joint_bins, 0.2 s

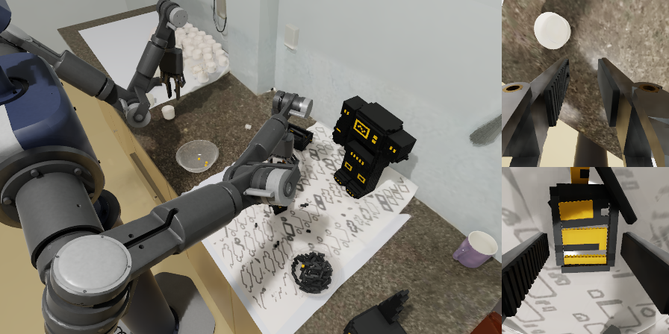R joints -26 105 58 -27 21 84 -5, 626 -54 19, 11 2 -99, 54 -84 4, 63. L joints -129 -104 91 -103 19 145 -36, 453 416 141, -8 3 -100, 66 -75 -7, 26. Camera 83 -656 933, 38 55 -74, 83 -56 0

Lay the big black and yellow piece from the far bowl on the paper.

131 131 129 135 126 126 127 196 128 128 128 128 128 128 128 99
